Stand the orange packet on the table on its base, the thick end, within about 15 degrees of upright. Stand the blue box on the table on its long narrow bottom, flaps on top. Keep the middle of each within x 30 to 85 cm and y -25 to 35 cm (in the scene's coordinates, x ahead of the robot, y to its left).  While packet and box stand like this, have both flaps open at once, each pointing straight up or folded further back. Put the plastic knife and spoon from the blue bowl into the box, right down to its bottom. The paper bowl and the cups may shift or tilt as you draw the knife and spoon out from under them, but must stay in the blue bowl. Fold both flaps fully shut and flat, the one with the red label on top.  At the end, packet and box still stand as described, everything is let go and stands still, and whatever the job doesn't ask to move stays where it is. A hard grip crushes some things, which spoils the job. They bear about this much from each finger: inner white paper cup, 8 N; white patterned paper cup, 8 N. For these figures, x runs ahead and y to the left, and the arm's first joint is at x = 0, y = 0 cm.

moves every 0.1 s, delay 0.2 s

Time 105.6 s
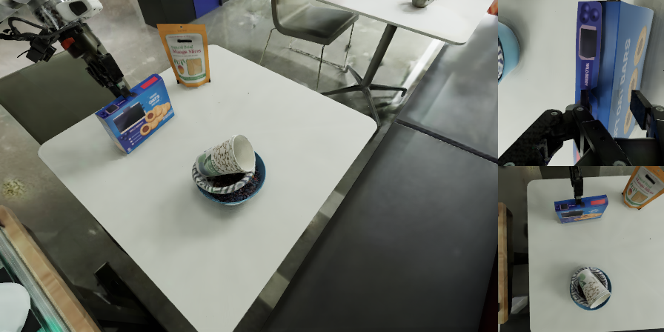C555 R416607375542585470428552546046e376485295

R504456537505500504500
R509453549506500508500
R515455556506500510500
R514472543504500508500
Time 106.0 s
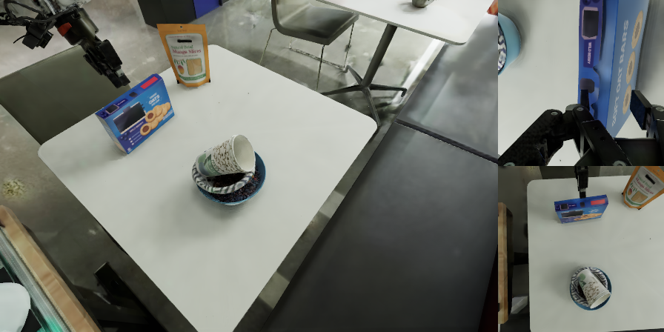C555 R417597383540588475427547549046e377484294

R509488528501500504500
R503503516
R498510511
R497510510
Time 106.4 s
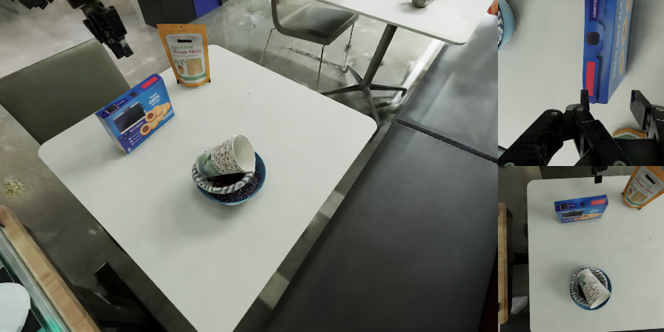C555 R420587392534592479424540551046e378484294

R499508509
R501505508
R502502506
R502500504
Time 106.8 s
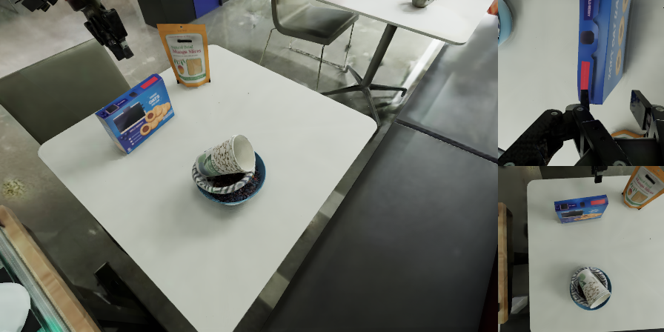C555 R419590393534591478423541550046e378486296

R501498501
R500498499
R499498498
R499499498
